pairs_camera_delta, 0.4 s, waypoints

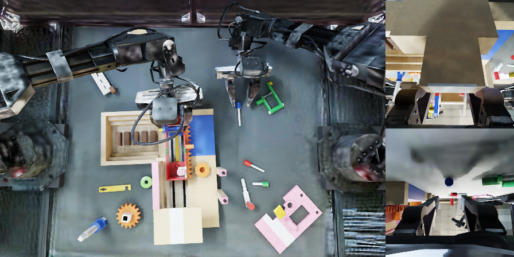R 143 -84 669, 3 92 39, 100 -4 0, 36. L -50 -1 588, 3 78 63, 100 -5 2, 43. Camera 699, 0 -12 -99

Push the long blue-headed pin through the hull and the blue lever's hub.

R: position x=+0 y=+0 z=+0 rotation rx=-0.1 ry=+0.1 rz=+0.0 grip=-1 | L: position x=-1 y=-12 z=+1 rotation rx=+0.0 ry=+0.2 rz=-0.1 grip=-43
